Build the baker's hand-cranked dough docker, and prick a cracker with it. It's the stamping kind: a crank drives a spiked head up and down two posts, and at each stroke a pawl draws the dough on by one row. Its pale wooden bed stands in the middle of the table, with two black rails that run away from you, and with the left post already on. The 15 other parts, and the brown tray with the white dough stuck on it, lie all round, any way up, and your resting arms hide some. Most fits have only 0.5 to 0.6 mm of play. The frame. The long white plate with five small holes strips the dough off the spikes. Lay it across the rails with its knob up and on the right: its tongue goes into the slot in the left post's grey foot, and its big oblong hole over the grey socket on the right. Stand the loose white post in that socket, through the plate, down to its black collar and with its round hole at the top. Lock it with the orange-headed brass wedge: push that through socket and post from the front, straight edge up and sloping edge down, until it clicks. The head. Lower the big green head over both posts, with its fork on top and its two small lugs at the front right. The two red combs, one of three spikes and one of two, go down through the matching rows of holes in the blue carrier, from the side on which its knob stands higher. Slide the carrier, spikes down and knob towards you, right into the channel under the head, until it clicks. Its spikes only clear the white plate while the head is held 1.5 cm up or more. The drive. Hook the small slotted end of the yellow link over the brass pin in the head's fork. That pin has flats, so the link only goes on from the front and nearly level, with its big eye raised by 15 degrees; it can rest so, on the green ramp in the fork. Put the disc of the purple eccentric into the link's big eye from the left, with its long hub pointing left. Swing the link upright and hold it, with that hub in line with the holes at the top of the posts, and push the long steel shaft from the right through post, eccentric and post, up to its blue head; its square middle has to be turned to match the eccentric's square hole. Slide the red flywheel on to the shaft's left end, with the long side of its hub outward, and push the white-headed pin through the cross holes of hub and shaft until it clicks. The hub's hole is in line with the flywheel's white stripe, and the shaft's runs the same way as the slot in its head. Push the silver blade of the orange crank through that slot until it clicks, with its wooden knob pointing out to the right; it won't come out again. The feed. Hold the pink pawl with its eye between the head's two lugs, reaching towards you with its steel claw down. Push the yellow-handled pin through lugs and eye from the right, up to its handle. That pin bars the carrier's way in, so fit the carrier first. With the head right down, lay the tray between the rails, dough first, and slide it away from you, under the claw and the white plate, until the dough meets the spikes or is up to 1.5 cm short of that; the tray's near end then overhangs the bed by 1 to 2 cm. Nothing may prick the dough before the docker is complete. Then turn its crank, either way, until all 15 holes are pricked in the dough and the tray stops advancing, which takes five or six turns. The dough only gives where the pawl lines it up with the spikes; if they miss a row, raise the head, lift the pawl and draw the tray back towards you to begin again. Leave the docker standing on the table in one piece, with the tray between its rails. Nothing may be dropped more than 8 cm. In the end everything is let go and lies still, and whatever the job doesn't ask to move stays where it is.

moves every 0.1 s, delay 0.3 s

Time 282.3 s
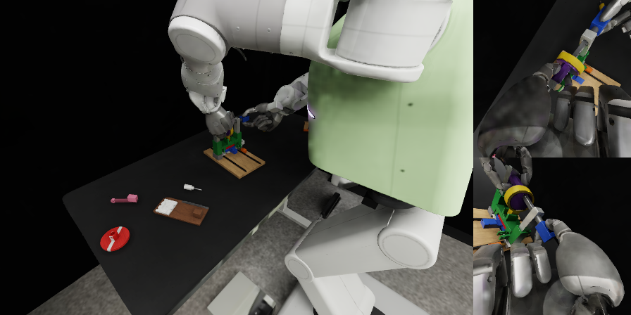C535 R506603470401503488497400500020e623542481 L483603451519551584548569446017e485506365

R499500499
R498500498
R497500497
R497500498
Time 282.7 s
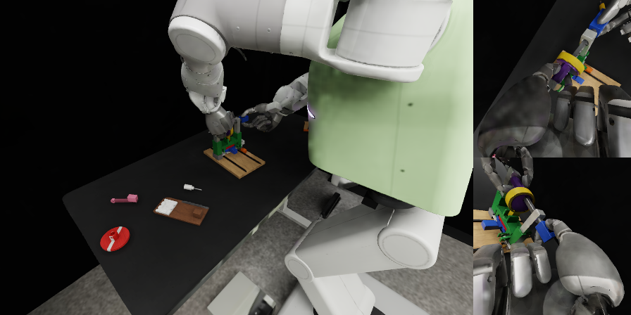C535 R505603469401503488497400500020e622543481 L483603451519551584548569446017e485506365

R497500498
R499500498
R499500498
R498500498
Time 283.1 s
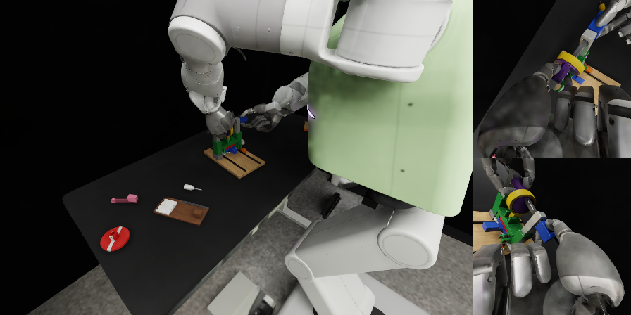C535 R504603468401503488497400501020e621543480 L483603451519551584548569446017e485506365

R497500498
R497500498
R498500498
hold
